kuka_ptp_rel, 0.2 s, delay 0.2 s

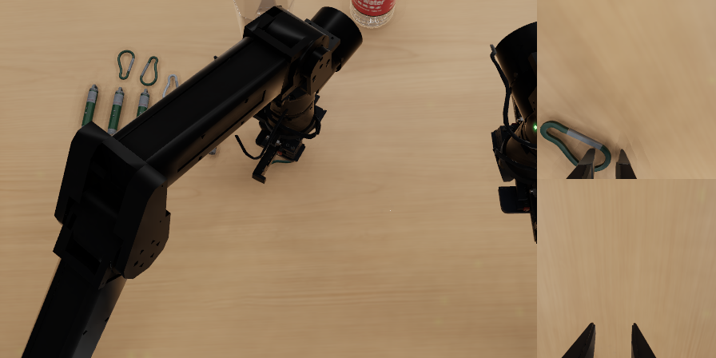R joints 14 88 70 -69 1 103, 262 -241 103, 0 0 -100, -100 0 0, 19. L joints -39 138 119 -69 -1 -99, 361 5 12, 0 0 -100, 86 -50 0, 11. Camera 0 2 864, 35 4 -94, -2 -100 -5

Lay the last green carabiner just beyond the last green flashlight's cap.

R: GRIP(20.3)
L: PTP_REL {A1 0.00, A2 -0.05, A3 -0.09, A4 0.08, A5 0.00, A6 0.00}
L: GRIP(9.1)
